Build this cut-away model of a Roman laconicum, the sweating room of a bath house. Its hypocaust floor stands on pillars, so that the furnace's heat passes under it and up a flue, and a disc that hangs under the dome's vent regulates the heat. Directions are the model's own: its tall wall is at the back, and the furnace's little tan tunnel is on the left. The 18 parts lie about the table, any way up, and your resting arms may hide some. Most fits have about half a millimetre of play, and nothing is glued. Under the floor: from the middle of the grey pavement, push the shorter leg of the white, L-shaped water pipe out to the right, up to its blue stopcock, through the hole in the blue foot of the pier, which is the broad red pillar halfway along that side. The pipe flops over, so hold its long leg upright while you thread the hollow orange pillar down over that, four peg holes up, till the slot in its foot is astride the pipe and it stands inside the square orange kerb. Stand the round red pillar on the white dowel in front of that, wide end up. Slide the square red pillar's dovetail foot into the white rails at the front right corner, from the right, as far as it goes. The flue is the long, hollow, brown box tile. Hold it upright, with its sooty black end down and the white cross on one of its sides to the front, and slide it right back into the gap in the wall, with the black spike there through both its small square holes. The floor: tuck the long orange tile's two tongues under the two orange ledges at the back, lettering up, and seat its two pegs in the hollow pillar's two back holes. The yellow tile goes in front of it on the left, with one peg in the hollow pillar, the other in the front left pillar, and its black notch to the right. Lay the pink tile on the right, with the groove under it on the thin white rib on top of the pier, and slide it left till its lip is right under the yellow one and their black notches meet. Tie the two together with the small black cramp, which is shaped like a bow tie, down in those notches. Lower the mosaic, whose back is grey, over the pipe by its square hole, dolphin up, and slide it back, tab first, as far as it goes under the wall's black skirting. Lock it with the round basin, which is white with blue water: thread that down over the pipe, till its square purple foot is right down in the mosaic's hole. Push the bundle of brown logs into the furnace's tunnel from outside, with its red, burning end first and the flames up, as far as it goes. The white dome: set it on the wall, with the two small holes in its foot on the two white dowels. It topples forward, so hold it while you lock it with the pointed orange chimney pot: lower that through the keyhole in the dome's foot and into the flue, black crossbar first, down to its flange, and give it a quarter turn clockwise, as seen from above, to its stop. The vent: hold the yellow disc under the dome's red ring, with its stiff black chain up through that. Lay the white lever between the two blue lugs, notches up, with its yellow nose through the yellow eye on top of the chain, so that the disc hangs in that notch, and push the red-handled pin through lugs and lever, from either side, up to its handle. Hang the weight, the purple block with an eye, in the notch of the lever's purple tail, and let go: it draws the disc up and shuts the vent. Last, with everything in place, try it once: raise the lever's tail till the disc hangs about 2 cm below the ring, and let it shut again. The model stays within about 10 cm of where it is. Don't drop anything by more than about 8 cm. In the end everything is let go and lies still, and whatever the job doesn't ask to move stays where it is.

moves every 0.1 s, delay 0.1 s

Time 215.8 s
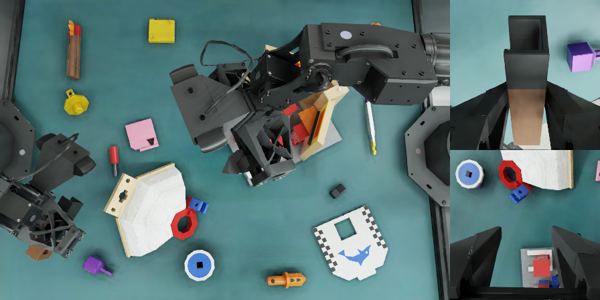C578 R503634278451581468462513591042 L439674256502599487577490437023

R478491495493504510500 L519484519514535487490
R482503493496502506500 L520485518515535488490
R488507495498501502500 L522486518516535488490
R492509496 L523487517517535489490
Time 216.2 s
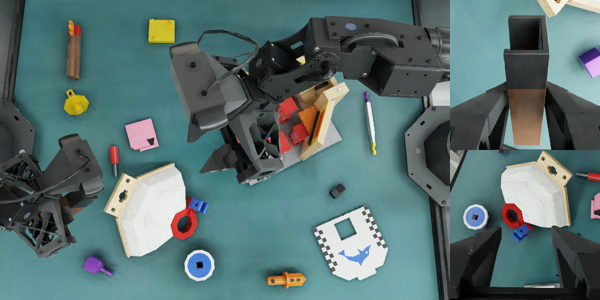C578 R497631277441573466464515592042 L444670263512599502540497408023

R495509496 L524486516517535490490
R496506496 L525486515518535491490
R496507496 L526485515519534492490
R496507496 L526486513520534492490
